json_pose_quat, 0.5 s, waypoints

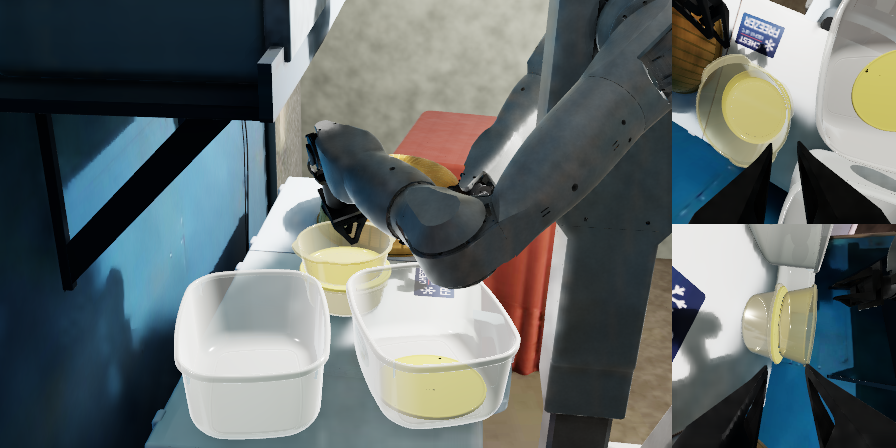R 389 -178 112, 67 71 -19, 10 17 98, 45. L 476 46 209, -15 -29 -95, -45 87 -19, 29. Camera 266 1472 916, 15 -89 -43, -99 -16 0
{"right": {"position": [0.389, -0.178, 0.112], "rotation": [0.247, 0.270, 0.723, 0.586], "gripper": 0.045}, "left": {"position": [0.476, 0.046, 0.209], "rotation": [0.106, 0.219, -0.962, 0.125], "gripper": 0.029}}

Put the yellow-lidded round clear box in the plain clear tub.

{"right": {"position": [0.410, -0.171, 0.103], "rotation": [0.250, 0.293, 0.703, 0.597], "gripper": 0.046}, "left": {"position": [0.460, 0.034, 0.183], "rotation": [0.112, 0.201, -0.967, 0.109], "gripper": 0.030}}
